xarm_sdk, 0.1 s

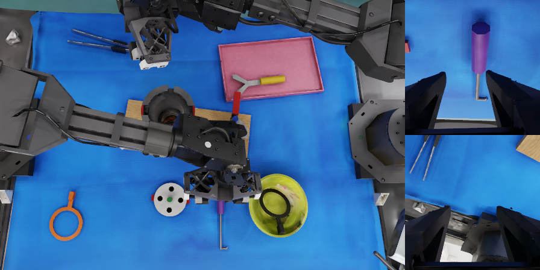R 151 122 200, 8 41 -91, -94 -27 -20, 42. L -140 -46 53, -33 5 -94, 1 -100 -6, 34. Camera -129 7 668, 21 -3 -98, 1 -100 3
right.set_servo_cartesian([150.5, 122.4, 199.9, -167.3, 21.3, -69.4])
right.set_gripper_position(537)
left.set_servo_cartesian([-140.4, -45.6, 52.8, -176.6, 19.1, 1.7])
left.set_gripper_position(434)

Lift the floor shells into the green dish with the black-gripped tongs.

right.set_servo_cartesian([172.1, 137.2, 174.1, -168.5, 24.9, -75.3])
right.set_gripper_position(553)
left.set_servo_cartesian([-136.5, -50.1, 55.8, -178.2, 20.2, 1.7])
